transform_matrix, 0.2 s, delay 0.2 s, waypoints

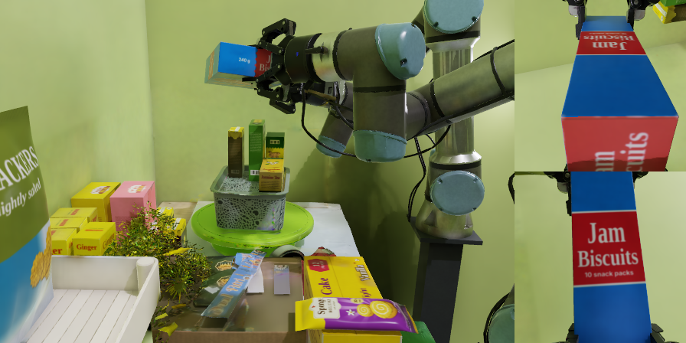R 497 -72 435, 78 57 24, -8 -28 96, 51. L 501 81 466, 78 -62 -10, 5 22 -97, 53. Camera 388 923 503, 11 -95 -28, -99 -12 1
right matrix: -0.615 -0.084 0.784 0.497 0.770 -0.278 0.574 -0.072 0.170 0.957 0.235 0.435; gripper: 0.051
left matrix: -0.628 0.050 0.777 0.501 -0.752 0.218 -0.622 0.081 -0.201 -0.975 -0.100 0.466; gripper: 0.053

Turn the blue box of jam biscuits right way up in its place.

right matrix: -0.610 -0.081 0.788 0.497 0.773 -0.276 0.571 -0.072 0.171 0.958 0.231 0.435; gripper: 0.050
left matrix: -0.627 0.055 0.777 0.502 -0.753 0.212 -0.623 0.080 -0.199 -0.976 -0.092 0.468; gripper: 0.050
